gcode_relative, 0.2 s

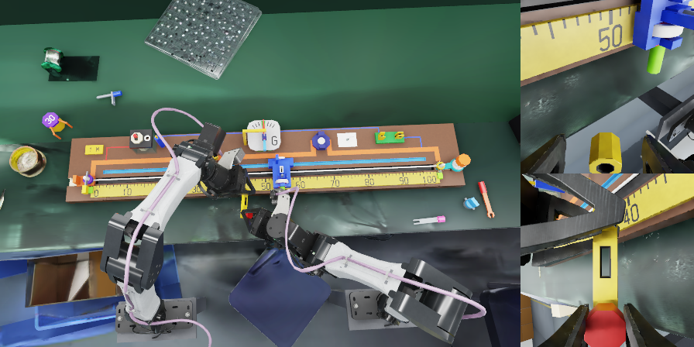R 243 49 119, 50 67 -55, -12 -58 -81, 21. L 307 58 107, -21 -58 -78, -3 -80 60, 45. Camera 81 24 1084, 27 -1 -96, -5 -100 0

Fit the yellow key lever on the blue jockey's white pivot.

T1 G91 G1 X1.1 Y-0.7 Z-0.6 A-0.1 B0.1 C0.0 S0.0
T2 G91 G1 X0.1 Y1.9 Z1.9 A0.0 B0.0 C0.0 S46.2
